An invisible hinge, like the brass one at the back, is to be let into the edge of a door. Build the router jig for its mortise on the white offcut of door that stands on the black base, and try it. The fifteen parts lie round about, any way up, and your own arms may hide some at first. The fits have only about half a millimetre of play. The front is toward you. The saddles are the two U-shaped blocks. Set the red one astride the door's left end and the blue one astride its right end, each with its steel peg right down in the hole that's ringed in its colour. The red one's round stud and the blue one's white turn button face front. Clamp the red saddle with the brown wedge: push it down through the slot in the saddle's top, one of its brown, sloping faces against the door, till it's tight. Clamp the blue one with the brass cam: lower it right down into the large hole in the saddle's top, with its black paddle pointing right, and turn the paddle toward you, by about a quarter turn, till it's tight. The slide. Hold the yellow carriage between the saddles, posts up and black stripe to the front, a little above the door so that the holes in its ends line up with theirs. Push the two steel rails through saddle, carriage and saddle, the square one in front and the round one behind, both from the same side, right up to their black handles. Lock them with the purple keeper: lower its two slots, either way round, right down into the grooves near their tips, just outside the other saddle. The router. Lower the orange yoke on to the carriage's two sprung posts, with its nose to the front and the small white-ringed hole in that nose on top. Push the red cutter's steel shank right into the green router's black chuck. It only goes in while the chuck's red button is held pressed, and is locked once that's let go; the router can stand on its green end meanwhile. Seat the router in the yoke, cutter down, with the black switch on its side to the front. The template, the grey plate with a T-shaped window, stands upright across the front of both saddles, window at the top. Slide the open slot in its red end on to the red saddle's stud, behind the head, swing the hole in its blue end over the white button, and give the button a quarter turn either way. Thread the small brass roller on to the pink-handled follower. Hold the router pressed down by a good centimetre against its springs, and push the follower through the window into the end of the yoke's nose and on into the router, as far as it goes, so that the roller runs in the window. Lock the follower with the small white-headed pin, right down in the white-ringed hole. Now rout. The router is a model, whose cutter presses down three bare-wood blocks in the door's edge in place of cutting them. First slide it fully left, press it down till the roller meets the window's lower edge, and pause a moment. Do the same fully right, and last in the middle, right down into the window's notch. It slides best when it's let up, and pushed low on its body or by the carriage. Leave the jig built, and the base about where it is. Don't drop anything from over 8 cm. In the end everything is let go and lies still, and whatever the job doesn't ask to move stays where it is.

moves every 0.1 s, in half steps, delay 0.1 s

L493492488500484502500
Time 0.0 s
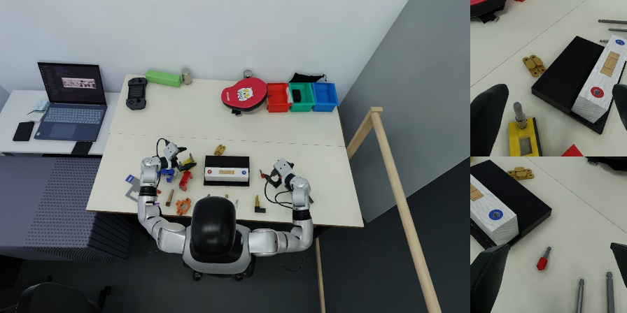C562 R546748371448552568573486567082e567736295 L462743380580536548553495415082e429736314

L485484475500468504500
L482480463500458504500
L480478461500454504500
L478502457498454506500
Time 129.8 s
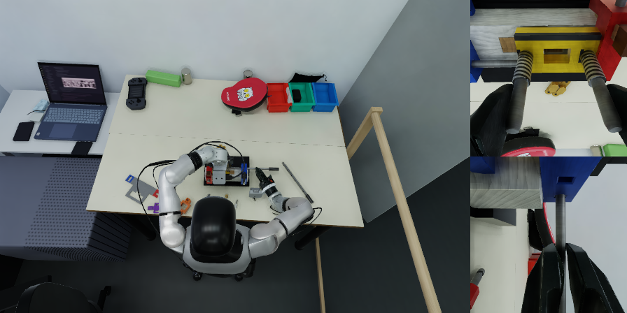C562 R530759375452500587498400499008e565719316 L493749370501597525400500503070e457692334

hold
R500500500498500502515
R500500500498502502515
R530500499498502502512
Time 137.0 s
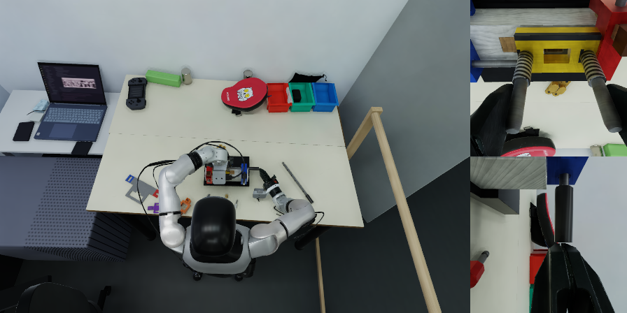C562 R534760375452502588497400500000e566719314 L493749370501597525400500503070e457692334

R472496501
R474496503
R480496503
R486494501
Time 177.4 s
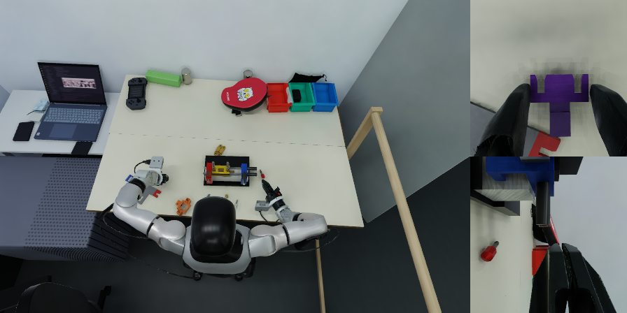C562 R536755359453505588499400505001e573713301 L427774369500590543600502496045e419706314

L509488530510480498490
L508480534512486497490
L507490526510486498490
L505494522508486498490
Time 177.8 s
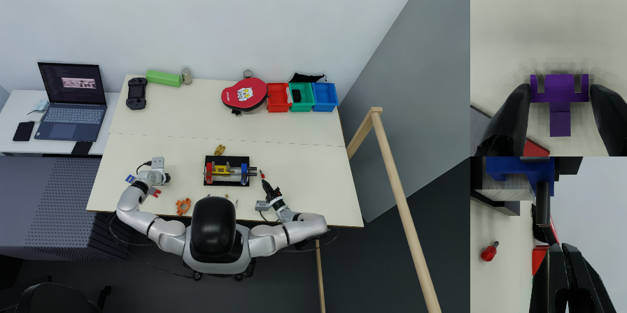C562 R536755359453505588499400505001e573713301 L427777370494591542600502508045e419714314

L505492520508488498490
L503484520508494500490
L505482518508498500490
L505484516508500500490
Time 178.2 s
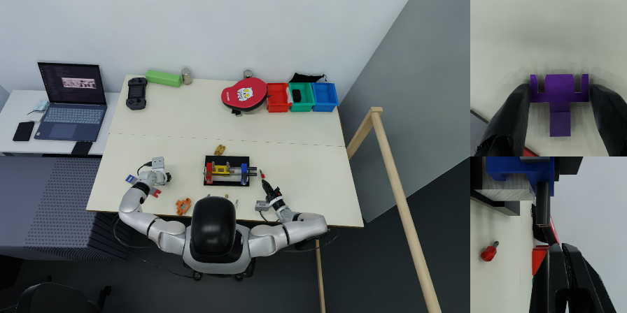C562 R536755359453505588499400505001e573713301 L427778371492590542599502515045e420717314

L507486514506500498490
L507486514506500498490
L504488510
L502492506
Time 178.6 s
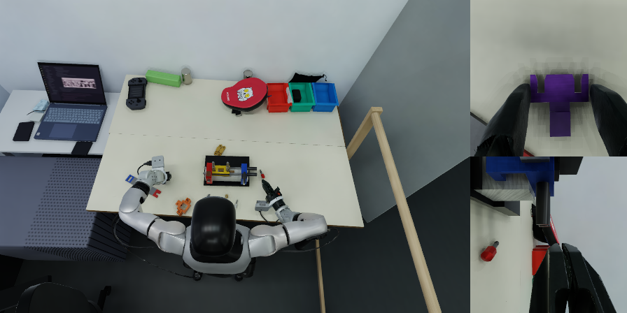C562 R536755359453505588499400505001e573713301 L427777372492590544599501515045e420717314

L500494504
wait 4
L500506500
L502512500
L500516500
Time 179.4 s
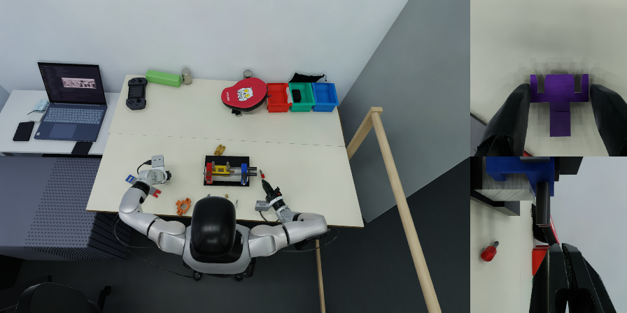C562 R536755359453505588499400505001e573713301 L428777373492589545599501516045e420717314

L500520498498502500490
L498516496e504522498
L498512496e502520496
L496504498
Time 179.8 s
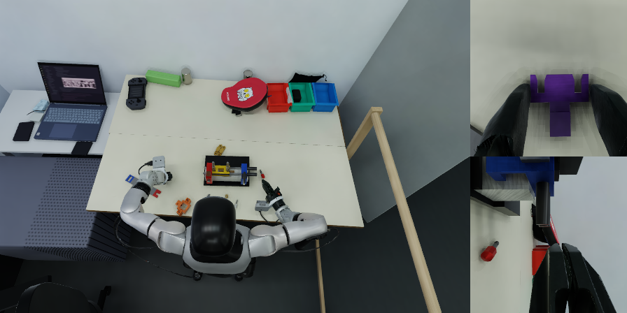C562 R536755359453505588499400505001e573713301 L428779373493589544599500515045e420719314

L498504498
L500504498
L500504498
L500504498
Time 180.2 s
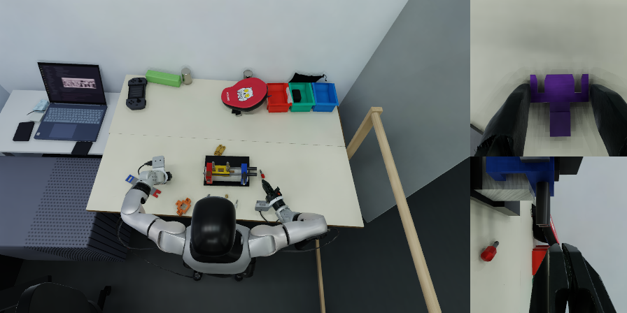C562 R536755359453505588499400505001e573713301 L428779373493589544599501515045e421720314

L500504498
L500504498
L500504498
L502502498
